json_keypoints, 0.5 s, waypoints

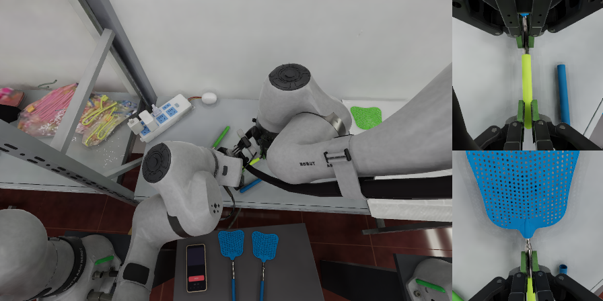R 343 -17 38, 1 -2 -100, -82 -58 0, 9. L 284 65 38, 29 -42 -86, -81 -58 1, 12. Camera 66 71 654, 42 6 -91, 7 -100 -3
{"right": {"points": [340.9, -15.4, 158.3, 354.2, -8.9, 38.4, 330.8, -25.5, 38.3]}, "left": {"points": [248.9, 115.1, 141.0, 270.9, 55.9, 37.7, 297.1, 74.7, 37.5]}}

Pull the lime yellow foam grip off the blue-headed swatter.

{"right": {"points": [379.5, -76.5, 158.3, 390.0, -74.0, 38.3, 373.4, -85.6, 38.3]}, "left": {"points": [246.1, 116.6, 136.2, 272.5, 62.0, 32.2, 289.0, 73.7, 32.2]}}
